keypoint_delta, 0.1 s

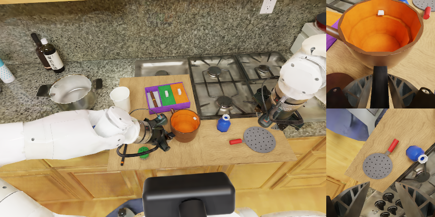R 322 512 378, 13 96 23, -65 -10 75, 43. L 3 650 412, 54 76 36, 55 0 -84, 21. Camera 722, -2 76 65, 100 3 0

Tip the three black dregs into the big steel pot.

R500500500497499503503500497 L501509498489500517512500482
